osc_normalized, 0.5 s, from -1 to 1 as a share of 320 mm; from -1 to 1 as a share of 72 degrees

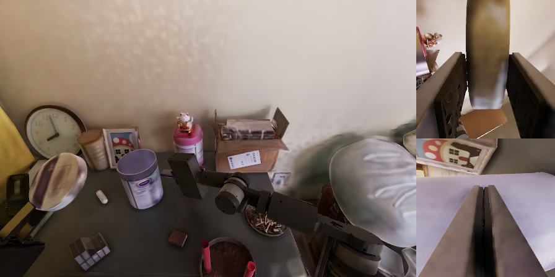R 626 158 101, 46 82 -34, -17 -29 -94, 0. L 401 406 202, 73 -48 48, -45 19 87, 24. Base. Camera 145 0 583, 83 0 -56, 0 -100 0

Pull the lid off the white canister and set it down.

[0.000, 0.000, 0.000, 0.000, 0.000, 0.000, 1.00, -0.028, 0.025, -0.005, -0.002, -0.005, 0.020, 1.00, 0.000, 0.000, 0.001]
